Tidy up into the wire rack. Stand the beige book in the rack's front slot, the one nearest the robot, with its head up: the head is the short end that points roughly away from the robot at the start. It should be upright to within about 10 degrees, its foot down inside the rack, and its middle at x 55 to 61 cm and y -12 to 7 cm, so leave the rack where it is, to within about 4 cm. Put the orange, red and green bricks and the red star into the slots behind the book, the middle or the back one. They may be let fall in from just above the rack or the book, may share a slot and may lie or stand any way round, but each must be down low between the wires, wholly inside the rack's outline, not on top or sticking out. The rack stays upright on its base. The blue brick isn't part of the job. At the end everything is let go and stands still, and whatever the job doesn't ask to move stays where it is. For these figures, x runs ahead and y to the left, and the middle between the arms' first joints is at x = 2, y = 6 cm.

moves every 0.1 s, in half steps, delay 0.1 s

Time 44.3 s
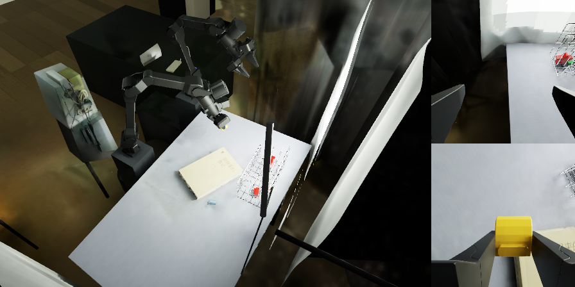C550 R509722469546589493540473412027 L543682518566563459446500416087

R543456442503530474490
R543454442505530473490
R545454441505530473490
R545454441507530472490
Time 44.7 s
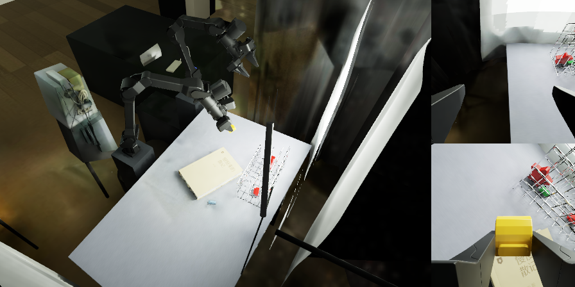C550 R518713457559579485516470406027 L543682518566563459446500416087

R545454441507528472490
R545456441507528472490
R545456441507528472490
R545454441506528471490
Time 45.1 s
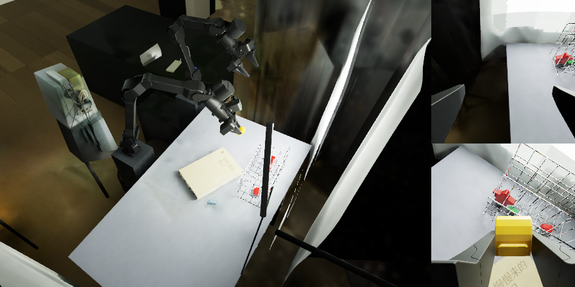C550 R527704446569568475491473404027 L543682518566563459446500416087

R544454439506526471490
R542456440507524472490
R541456445507524472490
R532466456507520477490
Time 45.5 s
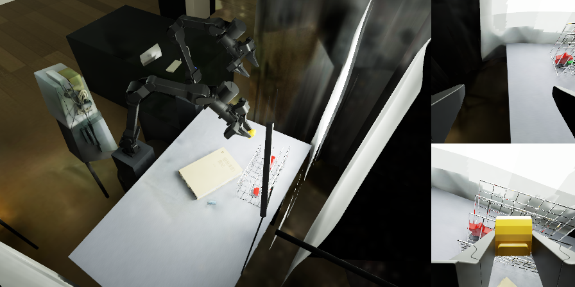C550 R536695433576554464469481407027 L543682518566563459446500416087

R526476466505514482490
R513488481502506490490
R504496494
hold
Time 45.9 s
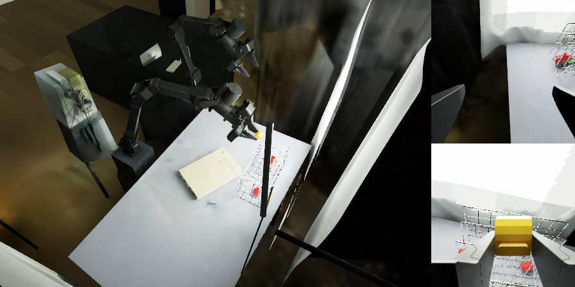C550 R541691428578547458459487409027 L543682518566563459446500416087

hold
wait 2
R506506495501502497490
R513514490499502494490
R516516488498502492490
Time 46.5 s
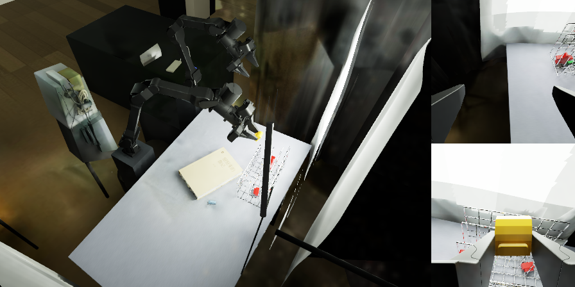C550 R541692427579546458459488410027 L543682518566563459446500416087

R516520486498502492490
R516518488500502491490
R516520488500502491490
R516520488498502492490
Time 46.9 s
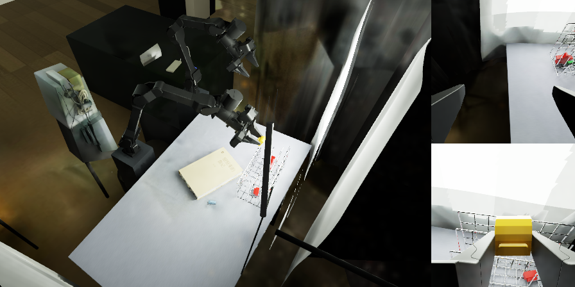C550 R544696425580541457457490410027 L543682518566563459446500416087

R515520489498502492490
R515518489498502492490
R515520489498502492490
R515522489498502492490
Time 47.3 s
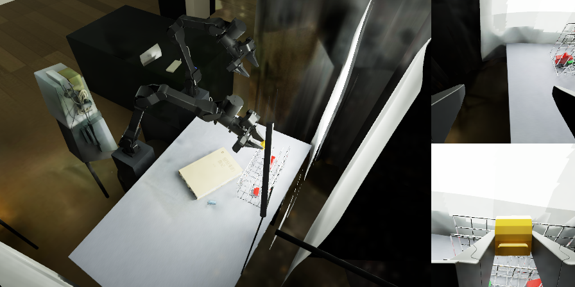C550 R547699423582535456455492411027 L543682518566563459446500416087

R515520489500502491490
R513520490500502491490
R513520490498502492490
R513522490498502492490
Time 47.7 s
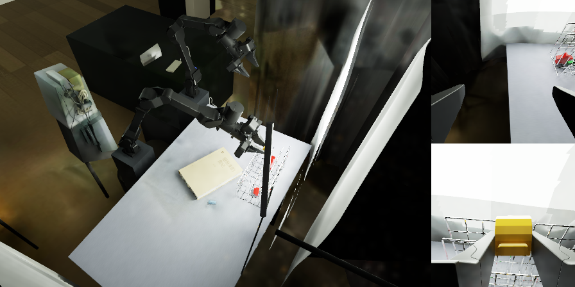C550 R550703420584530454454494412027 L543682518566563459446500416087

R513522490498502492490
R511524490498502492490
R511522490498500492490
R512524492498500492490
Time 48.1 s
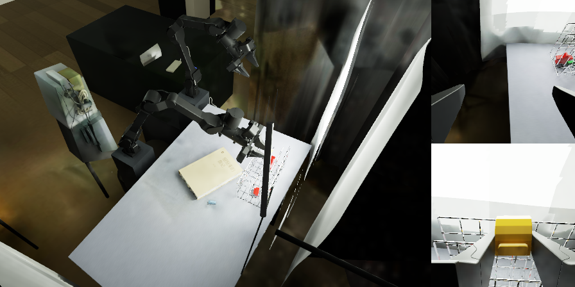C550 R552708418585524453452495412027 L543682518566563459446500416087

R510522493498500490490
R508526494498502492490
R508526494500502491490
R509526496498500492490
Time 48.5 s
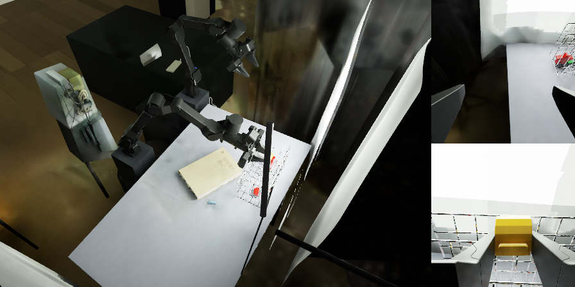C550 R554712417586518452452497413027 L543682518566563459446500416087

R506526495498500492490
R505526497499500494490
R504526498499500494490
R503518501
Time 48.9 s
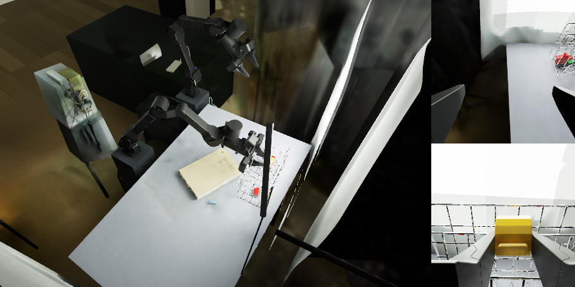C550 R555717416586514451451499413027 L543682518566563459446500416087

R501514502
R500506500501500502526
R500506500501500502526
R500502500500500500525
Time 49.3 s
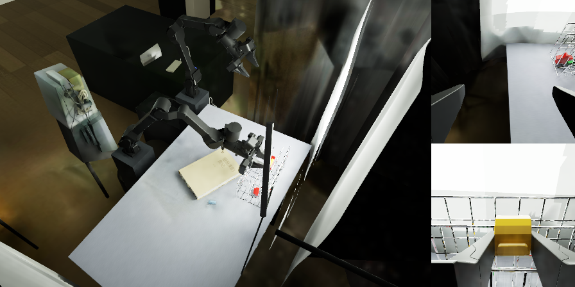C550 R555720416586513451451499413038 L543682518566563459446500416087

hold
hold
hold
hold
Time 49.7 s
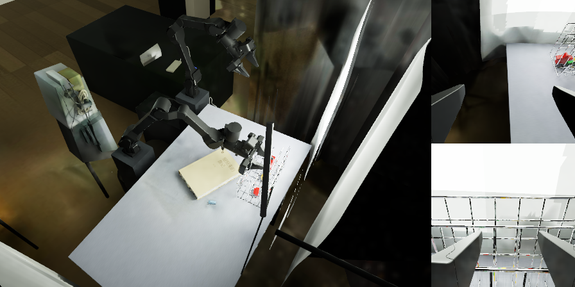C550 R555719416586512451451499413053 L543682518566563459446500416087

hold
R488486508501498506534
R476472514502498510534
R463466520504496518520
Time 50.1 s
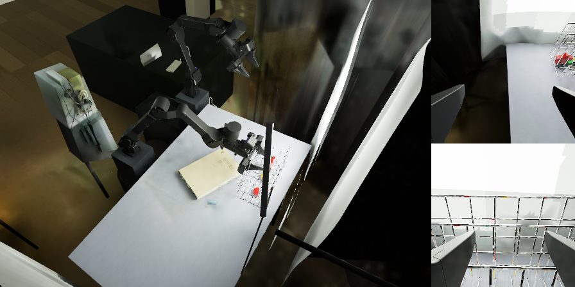C550 R554718416586515452451499413076 L543682518566563459446500416087

R457468525505494524500
R472482515503496516500
R490496507501498506500
hold
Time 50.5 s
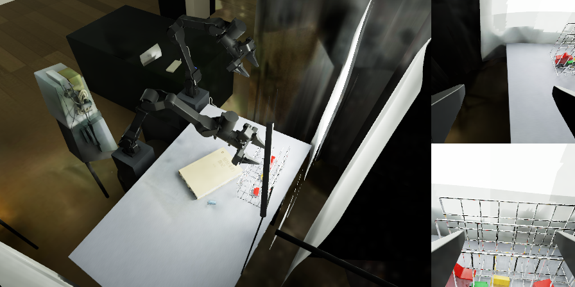C550 R548712420585526455455495411086 L543682518566563459446500416087

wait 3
L503500496498500501500
L509504487494498505500
L519506471487496510500
L528510456482494517500
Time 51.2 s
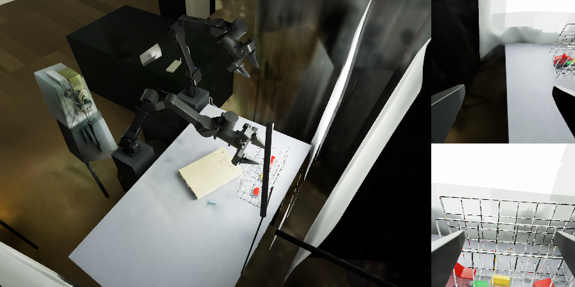C550 R547713420585526455455495411086 L544683516564564458447497415087

L536516441477492522500
L542524429473490526500
L546532421470488530500
L548540413468486535500
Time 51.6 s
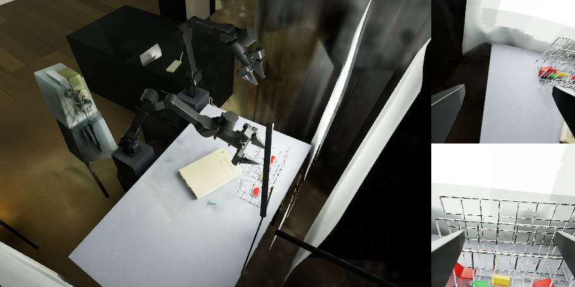C550 R547713420585526455455495411086 L551687504557566451455475414087

L549548406468486540500
L546560401469486541500
L543570398470484543500
L536578399470482545500
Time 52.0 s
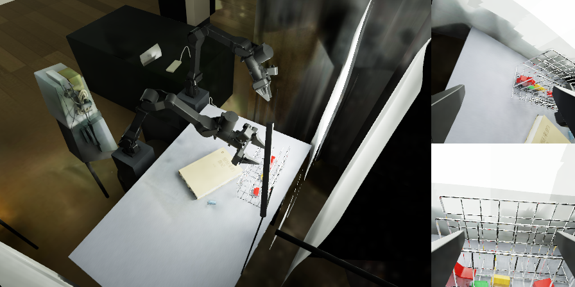C550 R547713420585526455455495411086 L561699485544569443476448418087

L533584405474482548500
L524586411478482546500
L518588416479484545500
L512588423482484542500
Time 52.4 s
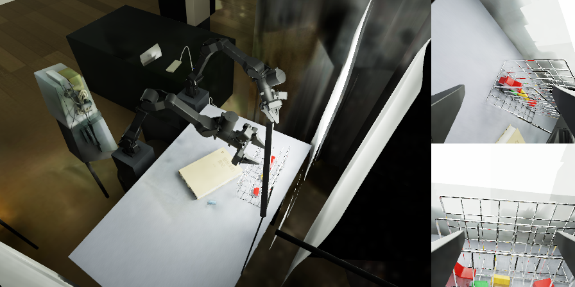C550 R547713420585526455455495411086 L566717467529571436507432427087

L507582435485486538500
L504572447487488533500
L500558458490490527500
L499542470494492520500
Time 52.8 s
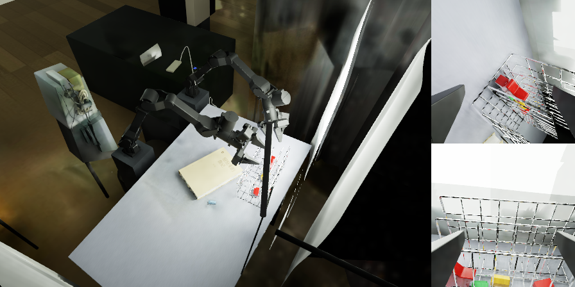C550 R547713420585526455455495411086 L567734455518571432532430436087

L500524480496496511500
L500508491
hold
hold
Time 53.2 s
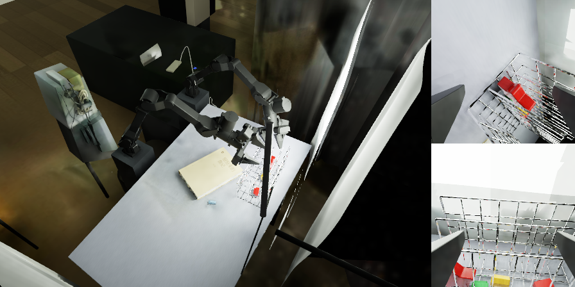C550 R547713420585526455455495411086 L566739452515571431538432438087

hold
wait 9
L500502496501500502460
L500508491503502501460
L503508488502502499460
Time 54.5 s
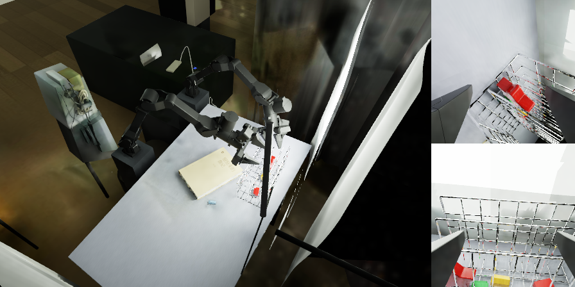C550 R547713420585526455455495411086 L567739451515571431539432438061

L500510487503504501460
L502508486503504501472
L502508486502504499486
L502506486
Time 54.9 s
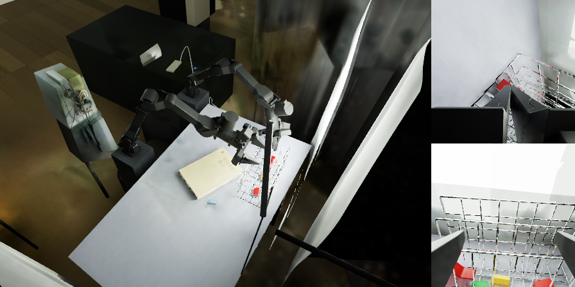C550 R547713420585526455455495411086 L567741449513572432537433436000

L501508488503502501500
L502506486
L500504487503504501500
L498504486
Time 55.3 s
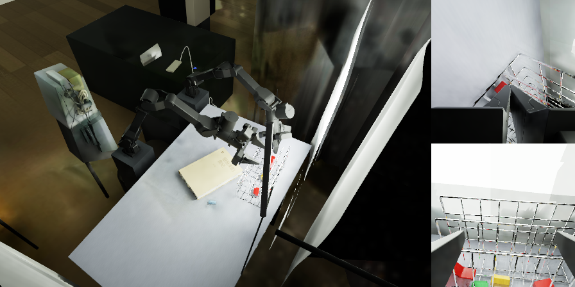C550 R547713420585526455455495411086 L567742446511573433537434434000

L496502486
L494500483499502498500
L492500484500504500500
L493500486
